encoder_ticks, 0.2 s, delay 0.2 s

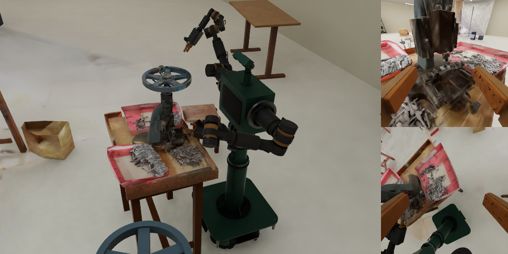R joints 98 30 143 115 123 -97 -94, 183 -491 426, 58 -1 -81, -51 -78 -36, 72. L joints -18 105 48 -133 10 97 -142, 319 -50 134, 70 -70 -10, -71 -71 1, 55. Camera 872 1473 1243, -28 -78 -56, -94 34 0
3167,2392,3675,3355,3448,943,973,72,1847,3246,2599,534,2165,3156,433,55

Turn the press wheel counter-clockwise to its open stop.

3167,2392,3675,3355,3448,943,973,72,1832,3232,2590,524,2164,3146,450,54
